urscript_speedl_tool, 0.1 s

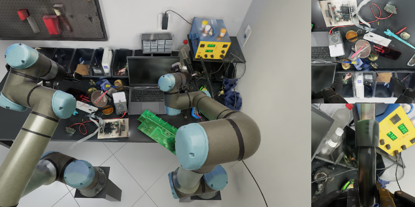R 227 772 705, 56 52 64, 74 -66 -12, 28. L -390 628 540, 0 88 47, -100 -1 1, 87. Camera 1046, 1 84 55, 100 -1 0

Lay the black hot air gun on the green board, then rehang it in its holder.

speedl(in_tool([0.179, 0.043, 0.055, -0.51, -0.29, 0.33]), a=5) # right
rq_move(255) # right
speedl(in_tool([0.000, 0.000, 0.000, 0.00, 0.00, 0.00]), a=5) # left
rq_move(1) # left
